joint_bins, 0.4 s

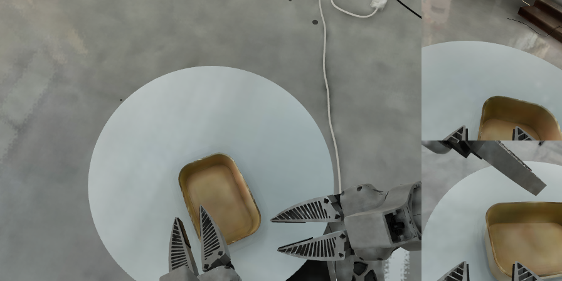R joints -47 -51 -52 -123 16 -34 58, 391 72 109, -4 70 -71, 96 22 16, 39. L joints 129 0 11 -157 -32 41 46, 409 224 108, 81 19 -56, 40 -87 28, 38. Camera 328 185 705, 35 2 -94, 2 -100 -1

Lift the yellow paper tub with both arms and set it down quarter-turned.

137 141 119 146 124 139 139 84 124 125 133 130 140 136 127 84
